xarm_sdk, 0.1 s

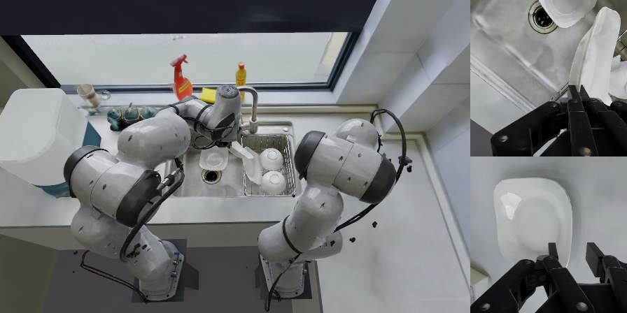R 362 -545 297, 4 -56 -83, -6 82 -56, 40. L 426 -32 418, 1 1 -100, 69 -73 0, 4. Camera -147 -45 1421, 46 -1 -89, -2 -100 1
right.set_servo_cartesian([362.0, -544.6, 297.4, -145.7, 0.1, -175.7])
right.set_gripper_position(379)
left.set_servo_cartesian([426.3, -31.9, 417.6, -180.0, -0.8, 43.3])
left.set_gripper_position(41)

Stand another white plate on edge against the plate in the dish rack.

right.set_servo_cartesian([362.0, -544.4, 297.3, -145.7, 0.1, -175.8])
right.set_gripper_position(385)
left.set_servo_cartesian([436.2, -63.2, 414.5, -177.5, -0.7, 29.9])
left.set_gripper_position(0)
